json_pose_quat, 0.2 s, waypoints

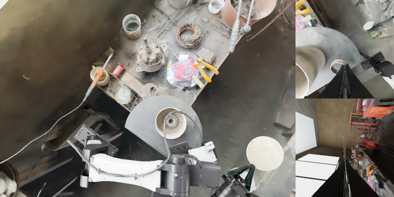R 309 -270 315, 99 -13 8, 7 -10 -99, 3. L 222 -81 277, 23 -16 -96, -52 -85 2, 5. Camera 240 96 982, 8 6 -99, 59 -81 0
{"right": {"position": [0.309, -0.270, 0.315], "rotation": [0.462, -0.468, 0.489, -0.573], "gripper": 0.003}, "left": {"position": [0.222, -0.081, 0.277], "rotation": [0.048, 0.953, -0.269, 0.133], "gripper": 0.005}}

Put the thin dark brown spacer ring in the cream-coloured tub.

{"right": {"position": [0.310, -0.270, 0.315], "gripper": 0.000}, "left": {"position": [0.234, -0.055, 0.335], "rotation": [0.078, 0.934, -0.273, 0.216], "gripper": 0.000}}
